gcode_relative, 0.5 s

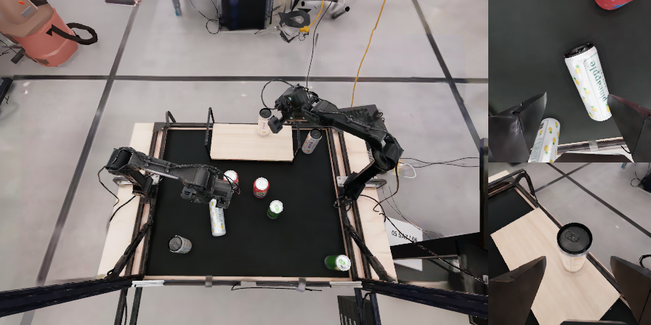R 283 -113 228, 47 52 -71, 75 -66 1, 71. L -74 160 122, -10 2 -99, -23 -97 1, 67. Camera -292 9 1032, 40 1 -92, 1 -100 0

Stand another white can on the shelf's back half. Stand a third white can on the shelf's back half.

T1 G91 G1 X-57.6 Y-123.7 Z-5.3 A-3.7 B3.5 C-5.6 S76.3
T2 G91 G1 X-1.5 Y-18.9 Z-18.7 A4.7 B22.2 C21.2 S79.8
